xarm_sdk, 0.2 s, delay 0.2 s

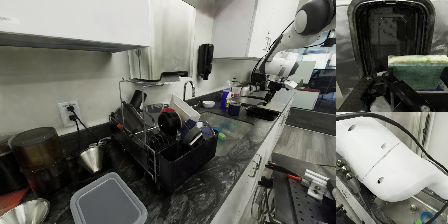R 238 -689 126, 14 -13 -98, 26 96 -9, 67. Camera 305 480 402, 54 -77 -34, -82 -58 -1
arm.set_servo_cartesian([237.9, -688.7, 125.8, -175.0, 9.8, 165.9])
arm.set_gripper_position(646)

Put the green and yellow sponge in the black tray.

arm.set_servo_cartesian([223.6, -696.5, 115.5, -174.9, 8.4, 165.3])
arm.set_gripper_position(256)
